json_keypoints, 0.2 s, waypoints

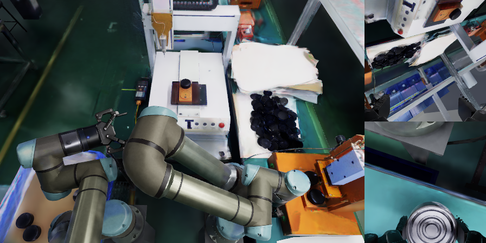R 91 -390 44, -1 0 -100, 95 30 0, 62. L 277 159 369, 52 -81 -26, 79 33 51, 87. Camera -107 -27 993, 54 0 -84, 2 -100 1
{"right": {"points": [91.5, -389.7, 163.8, 51.7, -402.1, 44.0, 130.1, -377.1, 43.6]}, "left": {"points": [215.5, 256.3, 400.4, 319.9, 176.5, 396.2, 235.0, 140.6, 341.1]}}

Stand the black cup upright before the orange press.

{"right": {"points": [91.9, -389.2, 162.0, 71.5, -395.3, 42.1, 111.2, -382.5, 41.9]}, "left": {"points": [215.5, 256.2, 400.3, 319.8, 176.3, 396.1, 235.1, 140.5, 341.1]}}
